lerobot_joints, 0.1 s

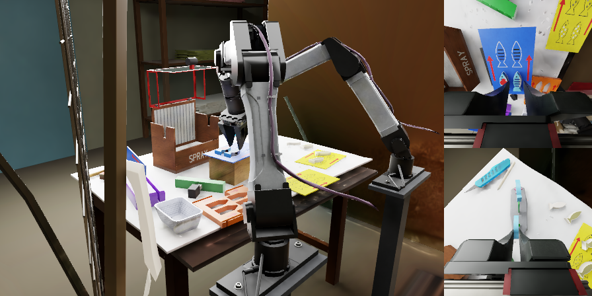R joints 23 126 98 -42 51 66, 481 -229 71, 49 -64 -59, -79 -61 -1, 11. L joints -36 115 103 -62 15 50, 335 44 121, 5 -36 -93, -100 -4 -4, 33. Camera -345 777 427, 68 -67 -31, -71 -71 -1
{"right_j1.pos": 22.7, "right_j2.pos": 126.1, "right_j3.pos": 97.8, "right_j4.pos": -42.3, "right_j5.pos": 51.3, "right_j6.pos": 66.1, "right_grip.pos": 13, "left_j1.pos": -36.0, "left_j2.pos": 115.3, "left_j3.pos": 102.7, "left_j4.pos": -62.3, "left_j5.pos": 15.2, "left_j6.pos": 50.3, "left_grip.pos": 38}

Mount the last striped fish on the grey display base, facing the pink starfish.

{"right_j1.pos": 22.3, "right_j2.pos": 124.3, "right_j3.pos": 97.5, "right_j4.pos": -42.2, "right_j5.pos": 51.1, "right_j6.pos": 65.8, "right_grip.pos": 0, "left_j1.pos": -35.9, "left_j2.pos": 117.7, "left_j3.pos": 103.7, "left_j4.pos": -63.0, "left_j5.pos": 15.8, "left_j6.pos": 50.7, "left_grip.pos": 37}
